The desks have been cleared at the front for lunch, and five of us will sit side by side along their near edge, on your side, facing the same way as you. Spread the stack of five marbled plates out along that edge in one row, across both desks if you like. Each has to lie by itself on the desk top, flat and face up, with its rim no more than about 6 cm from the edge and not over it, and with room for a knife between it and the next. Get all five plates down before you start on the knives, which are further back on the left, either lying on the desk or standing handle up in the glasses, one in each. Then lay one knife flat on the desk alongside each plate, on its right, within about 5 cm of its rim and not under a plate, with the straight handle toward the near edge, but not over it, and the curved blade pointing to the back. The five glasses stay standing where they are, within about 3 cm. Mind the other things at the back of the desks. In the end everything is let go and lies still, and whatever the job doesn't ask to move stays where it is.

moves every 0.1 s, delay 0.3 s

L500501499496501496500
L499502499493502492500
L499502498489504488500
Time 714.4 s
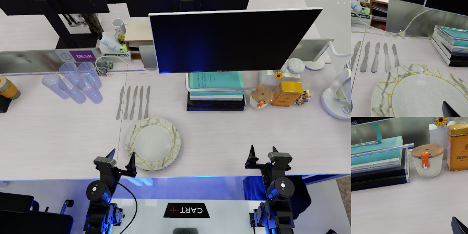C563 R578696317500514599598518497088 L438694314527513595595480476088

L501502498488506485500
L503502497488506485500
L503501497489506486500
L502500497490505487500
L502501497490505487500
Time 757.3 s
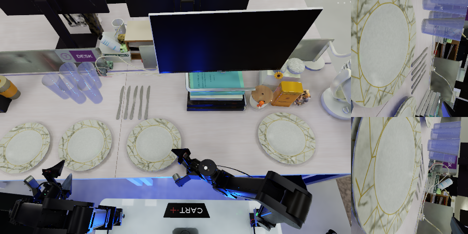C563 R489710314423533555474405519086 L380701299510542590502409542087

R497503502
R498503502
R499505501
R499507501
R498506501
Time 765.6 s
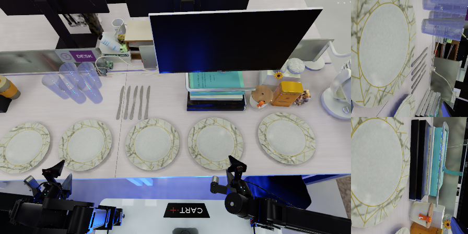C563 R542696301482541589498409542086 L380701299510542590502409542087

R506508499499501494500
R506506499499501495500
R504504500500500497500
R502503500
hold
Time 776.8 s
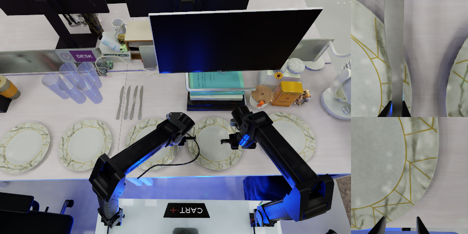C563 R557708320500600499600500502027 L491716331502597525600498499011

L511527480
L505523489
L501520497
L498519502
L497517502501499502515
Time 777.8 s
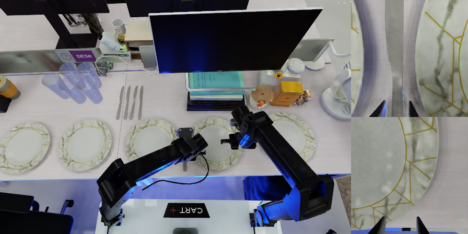C563 R557708320500600499600500502027 L500726318502597526600498501024

L497504501
L498497500
L499490500
L499481500
L500474500
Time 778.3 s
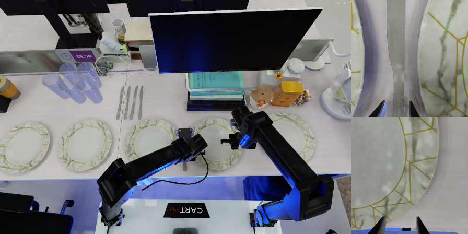C563 R557708320500600499600500502027 L499726318501597526600498502024

L499468500
L498465499
L497477499
L497490498
L498498498
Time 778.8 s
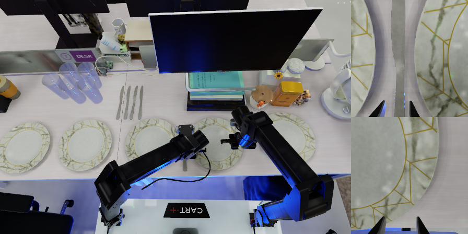C563 R557708320500600499600500502027 L500717319501597526600498502024

hold
hold
hold
hold
hold
hold
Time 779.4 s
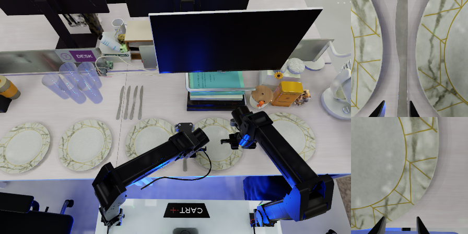C563 R557708320500600499600500502027 L499713318500597526600499502024

hold
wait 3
R490501500 L490500512
R480502500 L480501523499500500500
R477503500 L478502526
R477503502 L479503524
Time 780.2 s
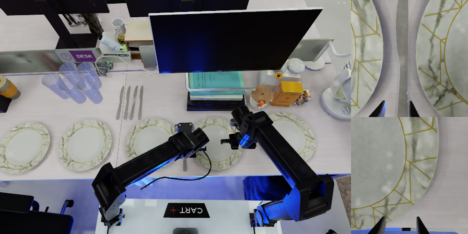C563 R557708320500600499600500502027 L499712319500597526600499501024

R475503502 L479503524
R475503502 L479503524498501499500
R475503502 L479503525
R474503502 L479503526
R474503502 L479504525
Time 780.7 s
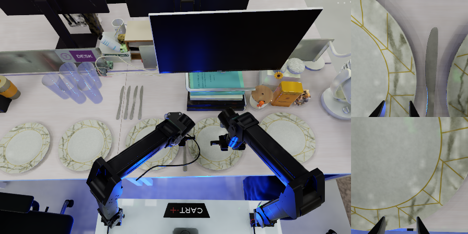C563 R546709319501600498600499503027 L487712331500597525600500503024

R474503501 L480504526
R474503501 L480504527
R475503501 L480504526
R475503502 L479504526
R474503502 L479504527
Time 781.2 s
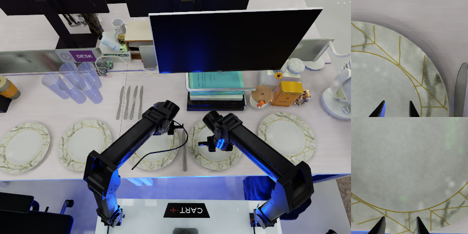C563 R534711319501600498600499502027 L476712344500597524600500503024

R475503501 L480505526
R475503500 L479505525
R474503500 L479505525
R475503499 L479504524
R475503499 L479504525
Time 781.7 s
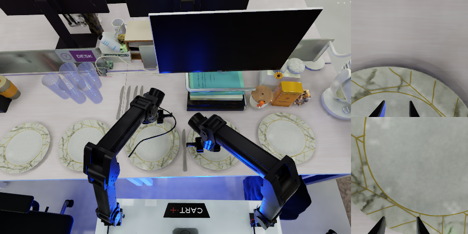C563 R522712319501600499600499502027 L464713357500597525600500503024

R476503499 L479505524
R478503499 L480505522
R486502500 L488505514
R488502500 L492504511500502499500
R489502500 L493504510
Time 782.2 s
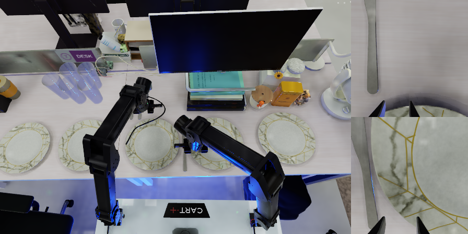C563 R510714318500600499600500502027 L453713370500597525600500503024

R489502499 L492504511
R491501500 L492504510
R492501500 L495505507
R493501500 L497504506
R494501500 L497504505
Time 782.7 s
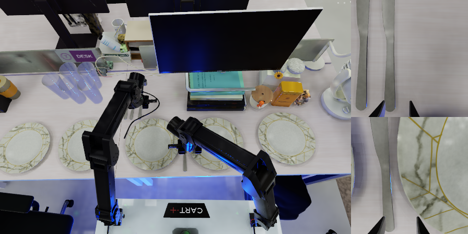C563 R505714318500600499600500502027 L447713376499597526600500502024

R494501500 L497504505
R494501500 L496504506
R495501500 L498505504
R497501500 L500504502
L502504500
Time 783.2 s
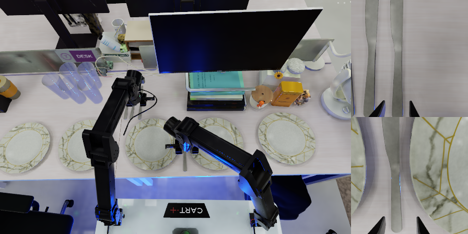C563 R502715318500600499600500502027 L445713379500597526600500501024

L502504500
L502504500
L502504500
L501504500
L501502501
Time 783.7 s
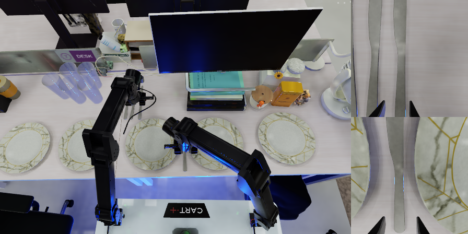C563 R501715318501600499600499502027 L444714380499597525600500501024

hold
hold
hold
hold
hold
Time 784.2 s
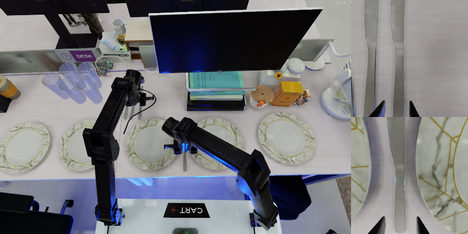C563 R501715318501600499600499502027 L444715379500597524600499501024

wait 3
R499510499 L499510502
R497519499500502500500 L498520505
R496525499 L497526506
R496524500 L498526506
R497519501 L499519505
R498515501 L500515503
R499511501 L500510502
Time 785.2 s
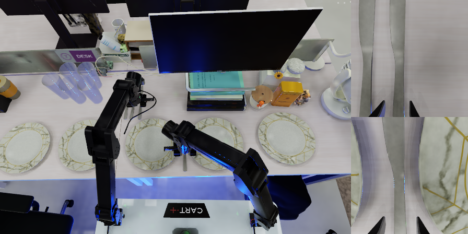C563 R500722317501600498600499500027 L444721382501597525600499502024

R499508501 L500509502
R499505501500500501493 L500506500500500500495
R499503500500500500493 L500504499500500500495
R500503500500500500476 L499502499500500500477
R502503500500501499479 L499501498499500500479
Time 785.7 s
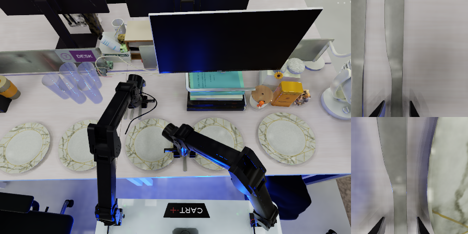C563 R500727317501600499600499500025 L444727383501597525600499501024

R503503500500501499489 L500502497499500500490
R503503500500500499489 L500502497499500500490
R503503500500500499489 L500501497499500500490
R502493500 L500491497
R502483500 L500481497
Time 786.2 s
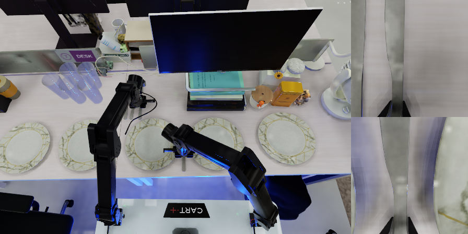C563 R499727317500600499600500500011 L444727384501597526600499501011

R502472500 L500471496
R499465501 L500465497
R499474500 L500474498
R500487499 L500486500
R500495499 L500494501
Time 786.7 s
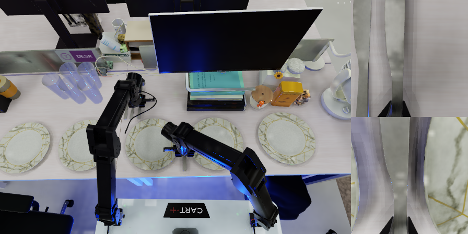C563 R500722317502600498600498500011 L444722382501597523600499501011

R499495500 L501495502
R499495500 L501495503
R499495500 L501495503
R499496501 L500496502
R499497500 L500497501
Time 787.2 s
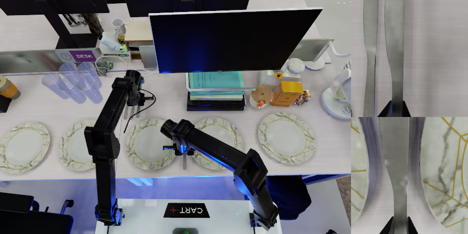C563 R500718317502600498600498500011 L443718381501597524600499501011

R499498500 L500498501
R499498500 L500498501
L500498501
hold
hold
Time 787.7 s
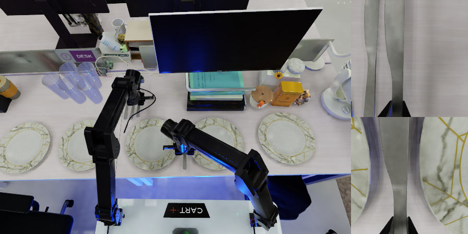C563 R500717318501600499600499500011 L444717382501597524600499501011

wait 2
R515500500 L506500494
R530500500 L512500488
R534500502 L514501486
R533501503 L515502485
R535502502 L514503484
R536502502 L512502484
R535502502 L512502484
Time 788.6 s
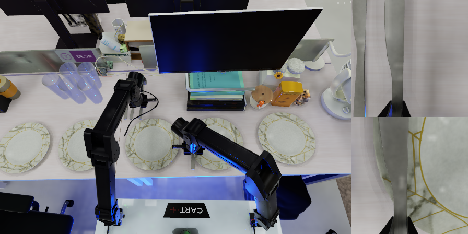C563 R511716317501600498600499498011 L448716377502597525600498500011

R536502502 L513502483
R535502501 L513503484
R536502501 L512503484
R536503501 L512503484
R536503501 L512502484
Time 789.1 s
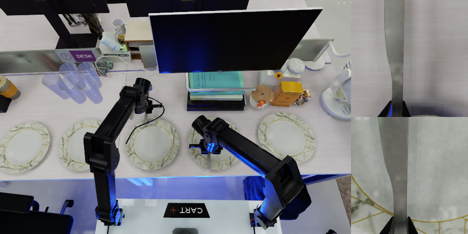C563 R528716318500600498600500498011 L455716370502597525600498501011

R536502501 L513502484
R536502501 L513503483
R535502501 L512503483
R536503501 L512503483
R537503501 L512503483
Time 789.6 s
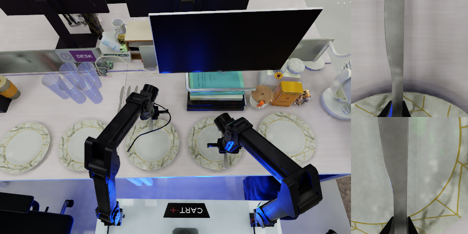C563 R546716318500600499600500498011 L462716362502597525600498500011

R536503500500497500490 L511503484
R536503500500497500490 L511503484
R537502500 L512504483
R536502501 L511504483
R536503501 L512503483
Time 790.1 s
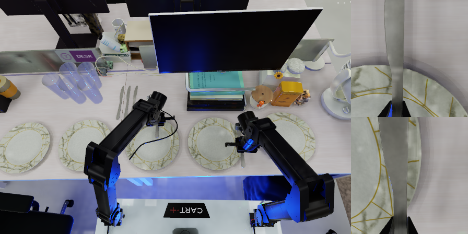C563 R564716318500600499600500498011 L469716354502597525600497500011

R537503500499497500490 L512503484
R536503500 L511503484
R536503500 L511504483
R536503500 L511503483
R536503500 L511504484
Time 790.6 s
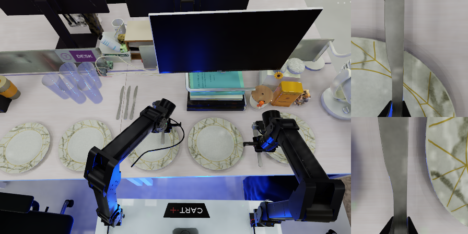C563 R583716319500600499600500498011 L476716346502597525600497500011

R535503500 L510504483
R536503501 L510504483
R535503501 L511503484
R535503500 L511503484
R536503499 L510504482
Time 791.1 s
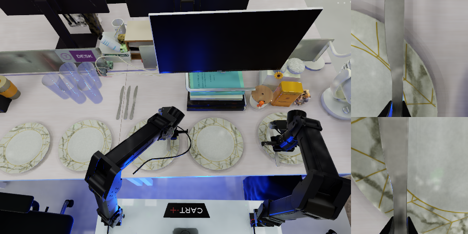C563 R601716319500600499600500498011 L483716338503597525600497500011

R535503499 L509504482499498503490
R535503500 L509504482499498503490
R535503500 L509504482500499503490
R534504500 L509503483
R534504500 L509503483
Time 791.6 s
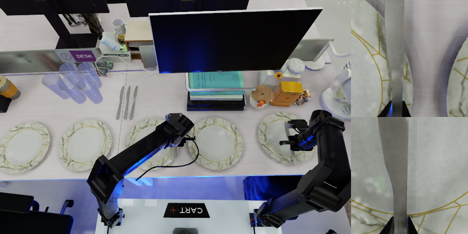C563 R619716320500600499600500499011 L490716330503597526600497501011

R535504500 L509504483
R534503500 L509504484499498502490
R534503500 L506510488499498502490
R535504499 L503516491500499503490
R534505499499498501490 L501520493500499503490
